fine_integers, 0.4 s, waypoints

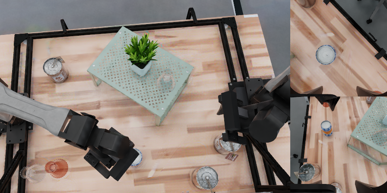R -118 -257 250, 3 65 -76, 100 -5 -1, 74. L -160 98 155, -24 -25 -94, -75 67 1, 74. Camera -267 -17 993, 32 -2 -95, -5 -100 0
-11833,-25691,25042,-18642,-17662,-6796,7400,-16041,9784,15521,11504,-25609,1961,7400

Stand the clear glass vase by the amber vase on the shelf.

-11821,-25695,25035,-18642,-17662,-6796,7400,-16768,18189,16021,1662,-26797,204,7400
